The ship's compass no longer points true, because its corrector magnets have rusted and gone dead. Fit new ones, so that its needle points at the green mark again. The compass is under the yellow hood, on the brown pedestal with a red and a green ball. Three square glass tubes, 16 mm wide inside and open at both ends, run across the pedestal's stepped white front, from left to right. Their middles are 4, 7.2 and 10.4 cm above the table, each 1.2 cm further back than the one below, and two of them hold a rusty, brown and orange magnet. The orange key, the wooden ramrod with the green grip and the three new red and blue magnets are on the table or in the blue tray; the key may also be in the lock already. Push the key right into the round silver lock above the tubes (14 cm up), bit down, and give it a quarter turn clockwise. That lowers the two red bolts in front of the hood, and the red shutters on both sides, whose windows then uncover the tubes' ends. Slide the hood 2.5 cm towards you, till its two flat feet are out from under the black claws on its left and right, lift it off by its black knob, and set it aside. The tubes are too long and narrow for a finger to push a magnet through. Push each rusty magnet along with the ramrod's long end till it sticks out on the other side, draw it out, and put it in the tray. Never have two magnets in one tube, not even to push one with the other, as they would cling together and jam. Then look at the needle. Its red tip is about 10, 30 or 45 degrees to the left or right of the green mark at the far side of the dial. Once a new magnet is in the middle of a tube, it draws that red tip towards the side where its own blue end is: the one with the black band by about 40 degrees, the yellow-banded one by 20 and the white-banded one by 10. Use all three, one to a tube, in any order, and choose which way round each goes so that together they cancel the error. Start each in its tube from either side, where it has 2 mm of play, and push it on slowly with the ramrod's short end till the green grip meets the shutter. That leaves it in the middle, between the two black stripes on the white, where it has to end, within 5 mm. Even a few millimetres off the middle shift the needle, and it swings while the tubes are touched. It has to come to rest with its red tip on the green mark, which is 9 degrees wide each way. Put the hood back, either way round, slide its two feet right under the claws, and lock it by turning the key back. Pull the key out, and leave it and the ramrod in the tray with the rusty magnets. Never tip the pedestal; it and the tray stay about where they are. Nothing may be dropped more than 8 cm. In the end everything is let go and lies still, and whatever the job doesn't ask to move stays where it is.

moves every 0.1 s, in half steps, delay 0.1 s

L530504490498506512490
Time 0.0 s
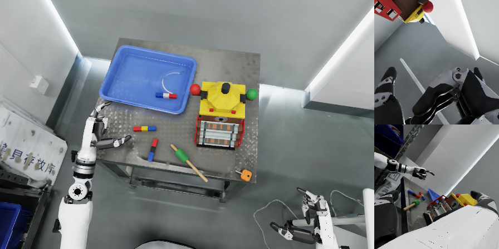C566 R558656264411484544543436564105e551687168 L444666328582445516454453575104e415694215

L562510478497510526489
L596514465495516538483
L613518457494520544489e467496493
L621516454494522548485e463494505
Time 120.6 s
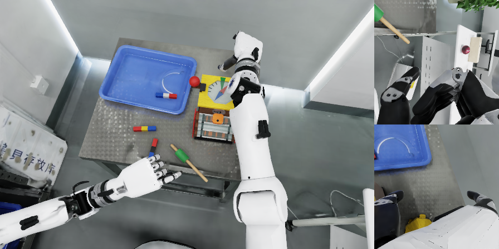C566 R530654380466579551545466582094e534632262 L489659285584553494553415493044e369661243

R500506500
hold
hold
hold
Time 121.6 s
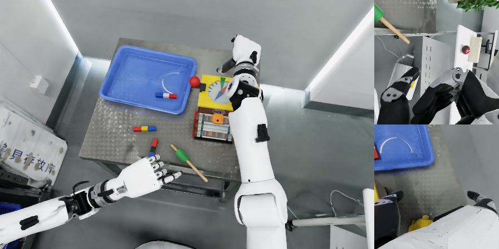C566 R529654379465578551545466583094e536635261 L489659285584553494553415493044e369661243

R503506490
R505506491
R503506490
R505504491
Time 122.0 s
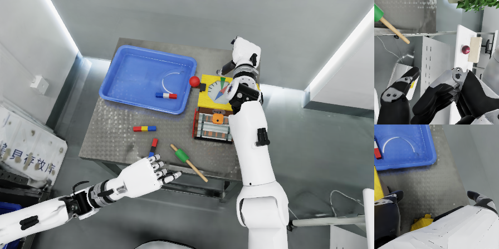C566 R528654377465578551545466583094e538638260 L489659285584553494553415493044e369661243

R505506491e521508495
R506506489e523508493
R507504491
R505508491
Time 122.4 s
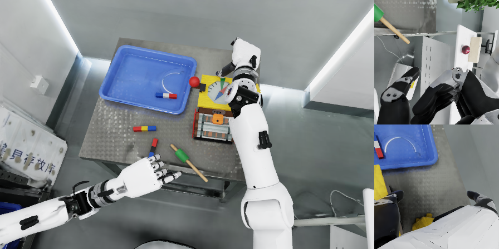C566 R528654376466578552545465582094e540640259 L489659285584553494553415493044e369661243

R504510488
R504510488
R502514488
R502514486
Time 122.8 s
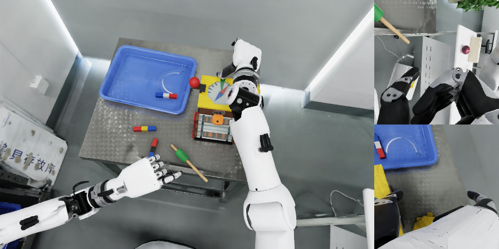C566 R528653374466578552545465582094e542641259 L489659285584553494553415493044e369661243

R502516488
R503516492
R503516494
R503516496
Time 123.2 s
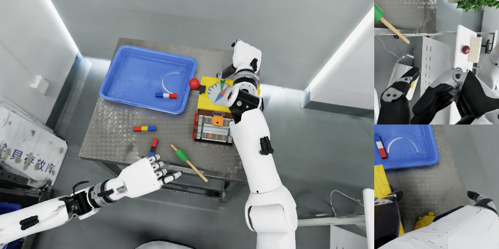C566 R528653373466578553545464582094e543642258 L489659285584553494553415493044e369661243

R503516496
R503516496
R505516497
R503516496
R503516496
R503516492
R502518488
R502518486
R502518486
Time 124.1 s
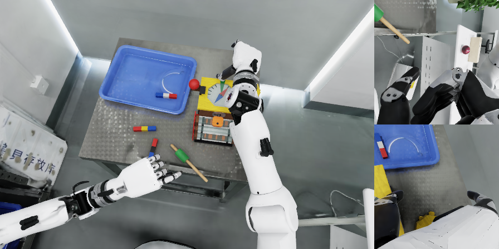C566 R528652372466578553545464582094e543643257 L489659285584553494553415493044e369661243

R502520486
R502520486
R502520486
R500522484
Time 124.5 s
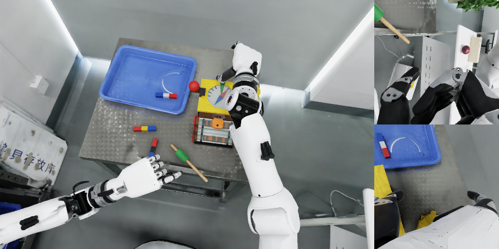C566 R528652370466578553545464582094e545645257 L489659285584553494553415493044e369661243

R502522488
R501522492
R503522494
R503522494
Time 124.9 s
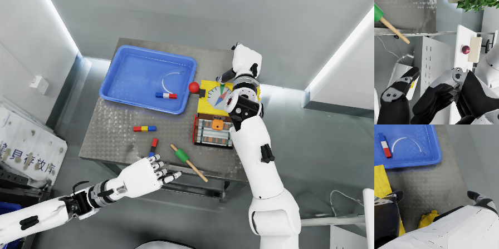C566 R528652369466577553545464582094e545645256 L489659285584553494553415493044e369661243

R503522494
R503522494
R503522494
R503522494
R504510503 L500512512485496508500
R505496511 L501524524470492516500
R505470511 L503528537456488524500
R499440508 L504530545450488528500
R497436504 L506528547448488527500
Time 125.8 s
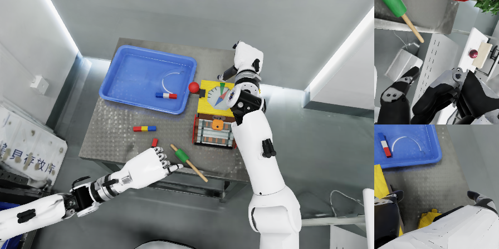C566 R528648371466579551545466583094e545641258 L489667291575563481566428523044e371660248

R500448502 L505530551448486529500
R502472500 L507530549448486529496
R502490500 L507526551448486527500
L509528552446486527500
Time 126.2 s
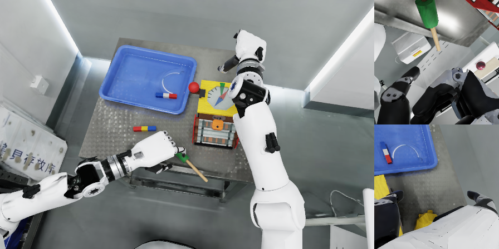C566 R528641371466579551545466583094e544636259 L489674299565567464574456551044e378658257

L509528552448488527500
L510526544454490524500
L509524540463490521500
L507534525478494513500
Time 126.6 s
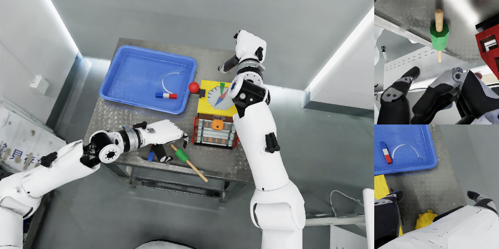C566 R528641371466579551545466582094e544636259 L490682308556562445574492567044e390655268

L504544513489498507500
L502534502
L500514498e507514495
hold
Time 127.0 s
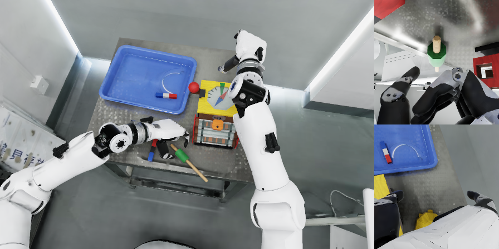C566 R528641371466579551545466582095e545636259 L490688311554560442573501569044e395655270

hold
hold
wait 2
L500514500
L500526500
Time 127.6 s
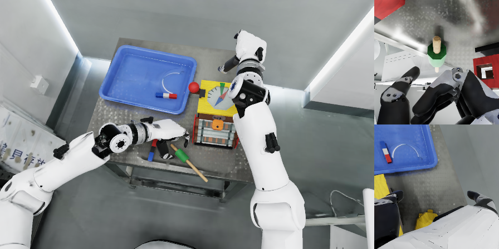C566 R528642371466579551545466582095e545636259 L491688311554560441573500568044e396656270

L500530500
L500528498
L500526498
L498524498
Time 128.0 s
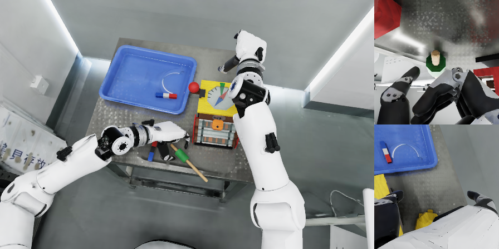C566 R528642371466579551545466582095e545636259 L491693311555560442573500568044e396658269

L498516500
L498508500
L500504500500500500460
L500504500500500500460
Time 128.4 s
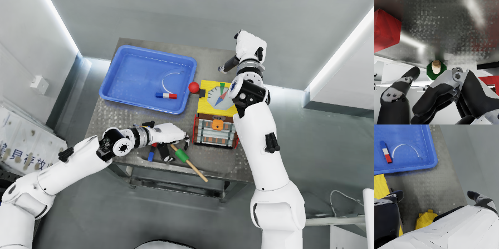C566 R528642371466579551545466582095e545636259 L491695311555560441573500568025e396659268

L500502500500500500481
L498502500500500500481
L500502500500500500481
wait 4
R531500496 L496474499
R560500492 L494446501
R572500492 L454442512511490491490
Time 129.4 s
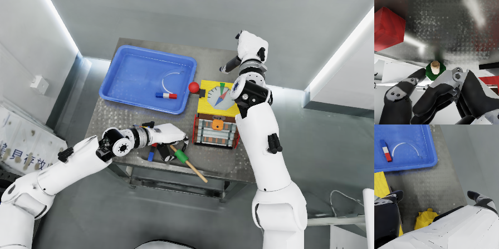C566 R531642371466579551545466583095e546636259 L490693310554559441573502568025e394659267

R562500492 L412458520519482482490
R535498497 L416492525523472479490
R512498498 L452506530528466475490
L470498530530462476490
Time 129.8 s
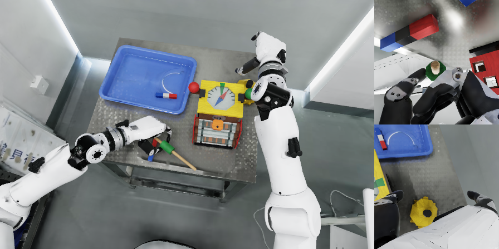C566 R541642369466579551545466582095e552637257 L478686316570559459561481577025e382659259

L469486536529458480490
L450468538531458482490
L435460536530458486490
L448504525529458492490
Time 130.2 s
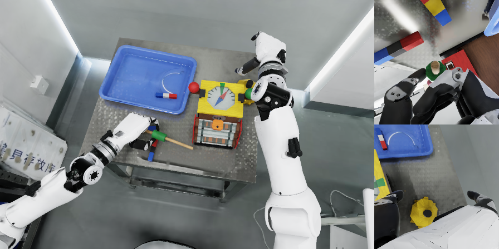C566 R541642369466579551545466582095e552637257 L467681325585553501528454584025e378668246

L475550509527462496490e535570436
L512560489513478496490e547566454
L530538488503488496490
L523508497
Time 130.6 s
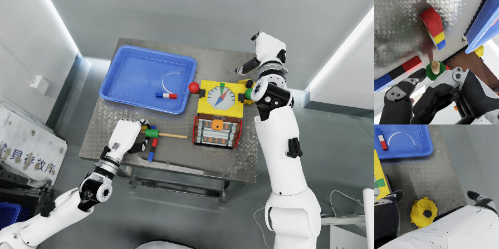C566 R540641369466579551545466582095e552637257 L466689326584549524511442581025e382676238

L510498499
L499494504
L499494504
L499494504
L500494502
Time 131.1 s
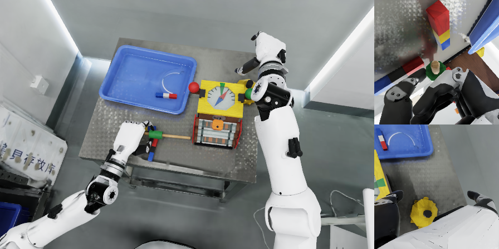C566 R540641369466579551545466582095e552637257 L468689326584549524510442581025e384678238

L500496502
hold
L504496501502502500490
L510496499502504502490
L514498500
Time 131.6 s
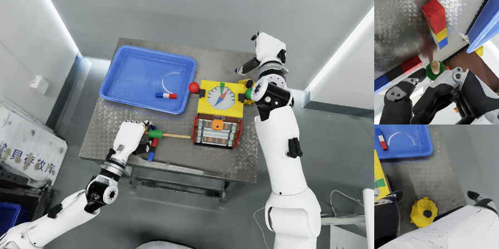C566 R540641369466579551545466582095e552637257 L468688326584549524511441580025e385678239

L514502498
L510504497
L513504496e517514492
L515504496e521516491
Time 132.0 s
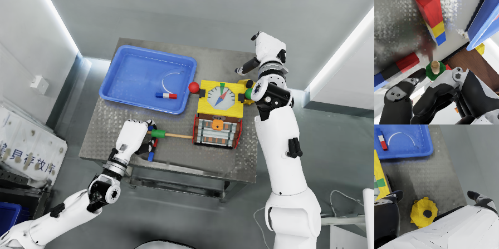C566 R540641369466579551545466582095e552637257 L470688326584549524512441580025e386678240

L511504495
L510504497
L512504498
L510504497
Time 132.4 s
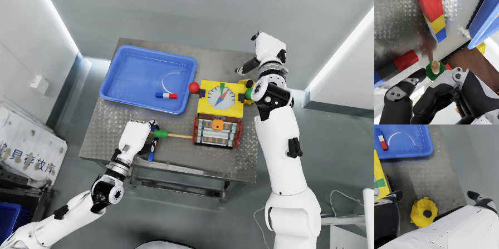C566 R540641369466579551545466582095e552637257 L473688326584549524512441580025e389681239

L512504498e517512492
L515502496e521516491
L511504495
L505504497
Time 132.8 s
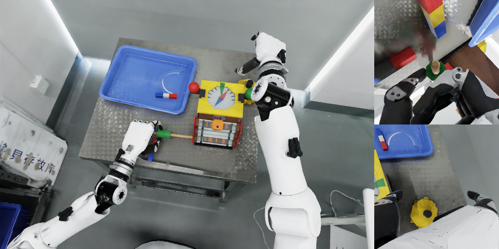C566 R540641369466579551545466582095e552637257 L475688325584549524512441580025e392682238

L500504498
L500504498
L500504498
L500504498
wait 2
L514502498
L531502496
L543500494
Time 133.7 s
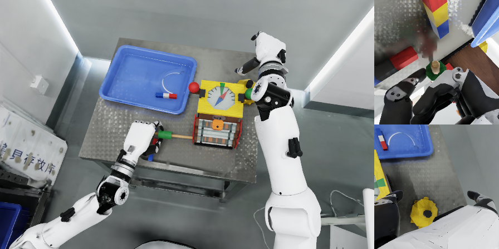C566 R540641369466579551545466582095e552637257 L477689325583550524512442580025e394683238

L543498496
L543498496e547518496
L543498494e550520491
L539500493
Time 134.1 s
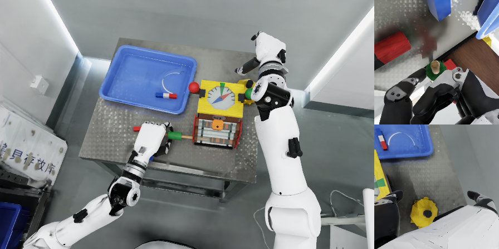C566 R540641369466579551545466582095e552637257 L485689324583550524513441580025e401685239

L535500495
L531498496
L527498496e534512488
L514498498e526512485
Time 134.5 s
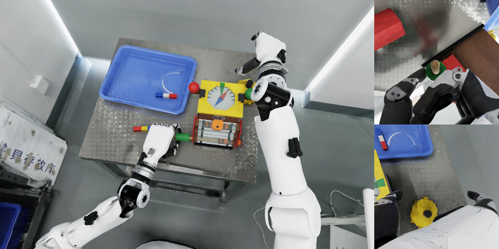C566 R540641369466579551545466582095e552637257 L491689323584550523512441580025e407687239

L504502499
hold
hold
hold
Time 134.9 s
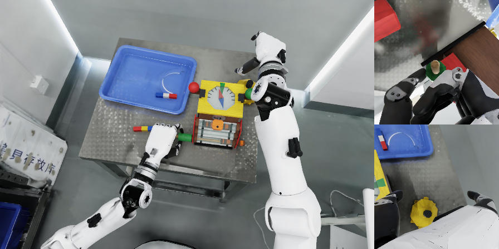C566 R540641369466579551545466582095e552637257 L492689323584550523512442580025e410688237

hold
hold
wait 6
L471500504
L440500508
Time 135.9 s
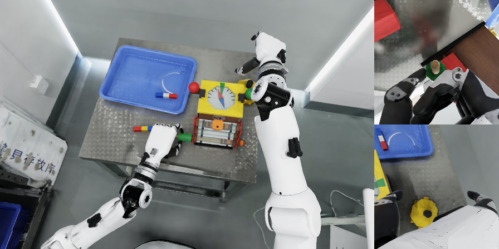C566 R540641369466579551545466582095e552637257 L491689323584549523513442580025e407688236

L412500512
L406500511
L408500512e439488472
L416500511e447488473
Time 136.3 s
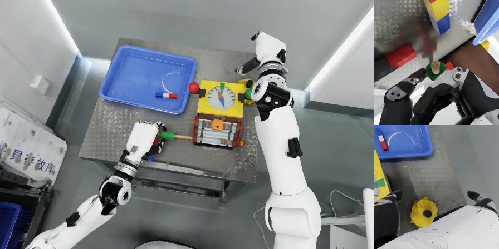C566 R540641369466579551545466582095e552637257 L476689325584549523512442580025e397686234

L440502508
L459500505
L461492507
L448488511
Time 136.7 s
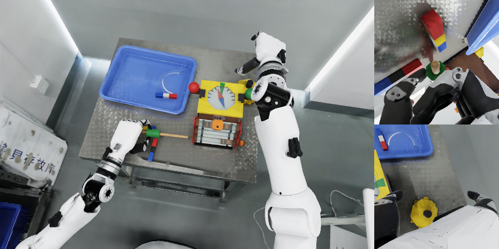C566 R540641369466579551545466582095e552637257 L465689327584549523512442580025e390684230

L466470516
L492456515
L526434520
L543420524
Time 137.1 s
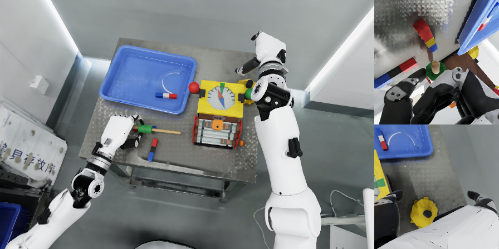C566 R540641369466579551545466582095e552637257 L460682330583550523512443581025e388682234

L550434515
L543456508
L526482502
L512490500
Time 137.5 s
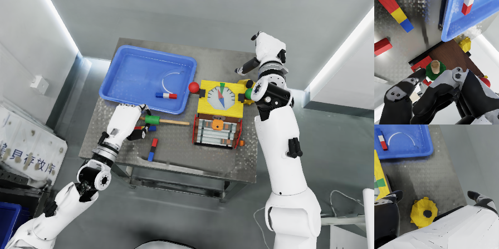C566 R540641369466579551545466582095e552637257 L467674332584550523512442580025e392681241

L502496500
hold
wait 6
L506500499
L512498498
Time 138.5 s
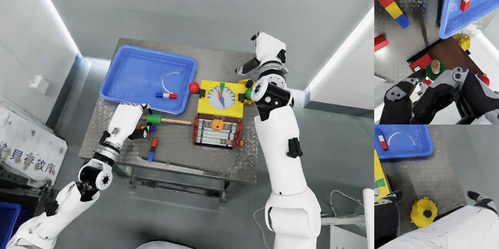C566 R540641369466579551545466582095e552637257 L468673332584550523512442580025e392681242

L510498497
L510498497
L512500498
L512500498
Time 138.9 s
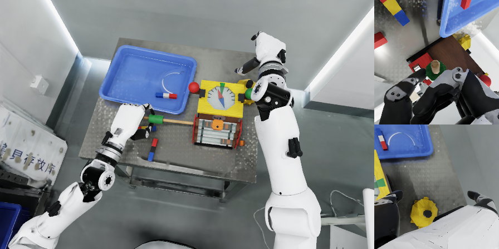C566 R540641369466579551545466582095e552637257 L470673332584550523512442580025e394681243

L512500500
L512500500
L510500499
L510500499e519510496
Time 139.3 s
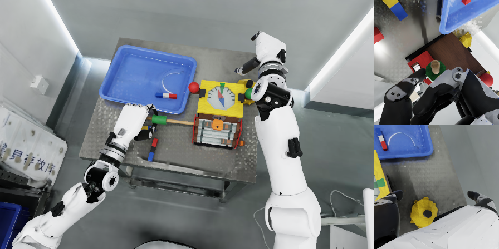C566 R540641369466579551545466582095e552637257 L473672331584549523512441580025e396681243

L512502500e523512497
L508502499
L508504499
L512504500
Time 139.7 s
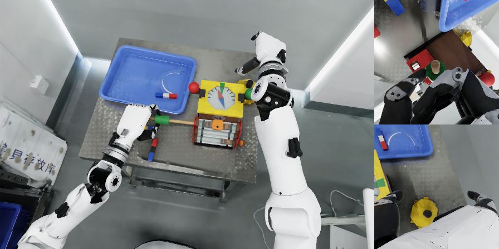C566 R540641369466579551545466582095e552637257 L475672331584549523512441580025e398682243

L510504499
hold
hold
hold
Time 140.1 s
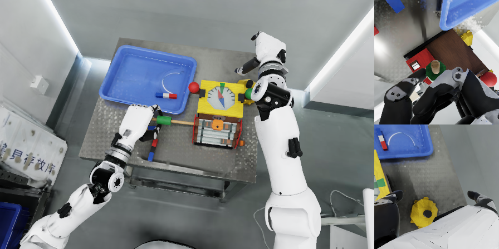C566 R540641369466579551545466582095e552637257 L476672331584549523512442580025e400683244

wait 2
L516500498
L531500496
L541500493
L541500495
L541500495
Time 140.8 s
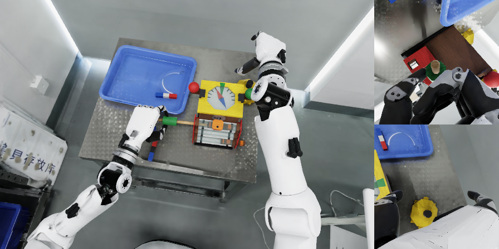C566 R540641369466579551545466582095e552637257 L482673330584550524512442580025e405684245

L541498495e549514497
L539498495e550514491
L535502493
L527504496
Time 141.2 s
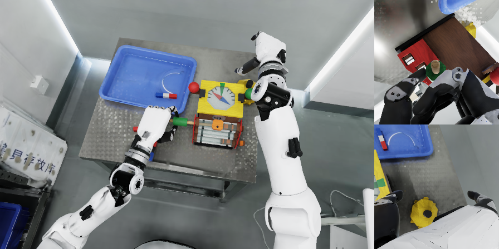C566 R540641369466579551545466582096e552637257 L489672330584550524512441580025e412685245

L525500495
L514498498e521506495
L506500499e515506492
hold
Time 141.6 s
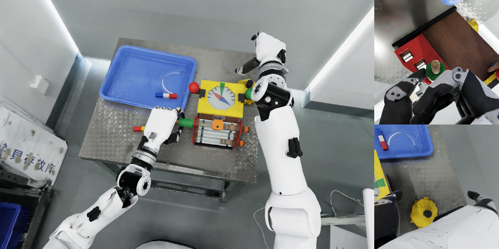C566 R540641369466579551545466582096e552637257 L493672329584549523512441580025e416686245

L498504502
hold
hold
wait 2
L467500504
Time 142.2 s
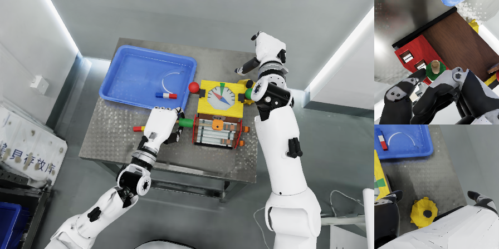C566 R540641369466579551545466582096e552637257 L493673329584550523512442580025e415686244

L436500508
L407500514
L401500513
L405500513
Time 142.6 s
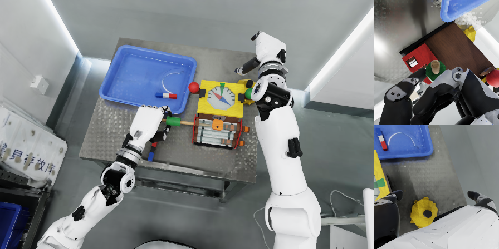C566 R540641369466579551545466582096e552637257 L481673331584549523512442580025e407686242

L418500511
L441502504498500502490
L460504499495500503490
L463512477485500508490
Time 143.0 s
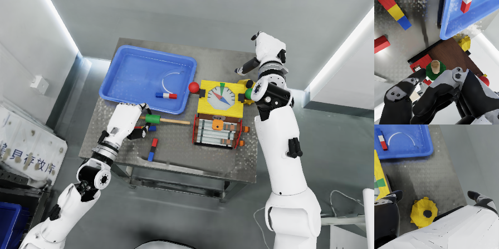C566 R540641369466579551545466582096e552637257 L466673332583550522513443581025e396684239

L455520460474500511490
L499526433462500511490
L550534412456500512490
L594526406463504507490e574514534
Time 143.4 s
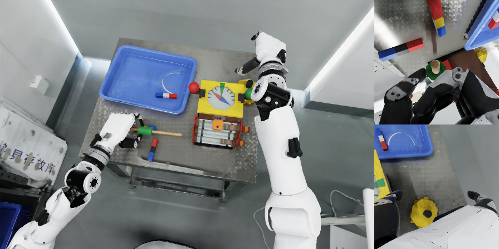C566 R540641369466579551545466582096e552637257 L462679322579560511515464592025e393682240

L603520413471502502490e598526519
L614520417472502496490
L617518423474504497490
L616510447476502497490e629512499
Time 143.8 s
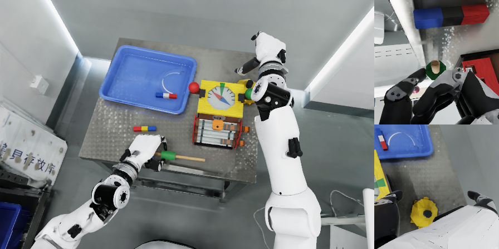C566 R540641369466579551545466582096e552637257 L482685305578563497515486598025e410684245

L616502465476502497490e645510485
L584520479482500496490
L548540490490500497490
L517546494e523520451
